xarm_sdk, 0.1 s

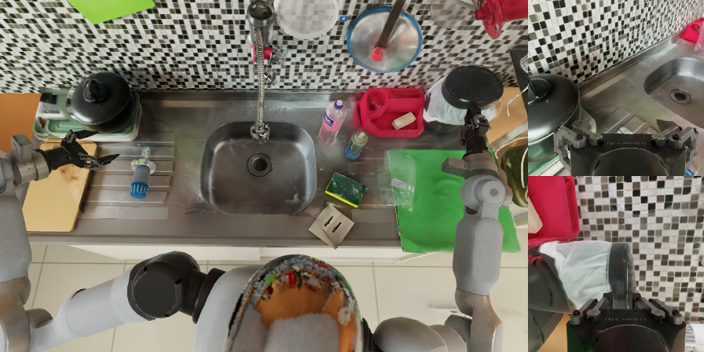R 724 -390 295, 99 9 -14, 14 2 99, 24. L 296 597 280, 73 -37 -58, -46 -89 0, 102. Camera 26 38 1139, 34 11 -94, 30 -95 0
right.set_servo_cartesian([724.4, -390.4, 295.5, 97.8, 0.2, 95.2])
right.set_gripper_position(197)
left.set_servo_cartesian([295.8, 597.0, 280.5, -179.6, -54.6, -27.4])
left.set_gripper_position(850)

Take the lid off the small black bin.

right.set_servo_cartesian([723.4, -390.2, 305.2, 97.8, 0.2, 95.2])
right.set_gripper_position(0)
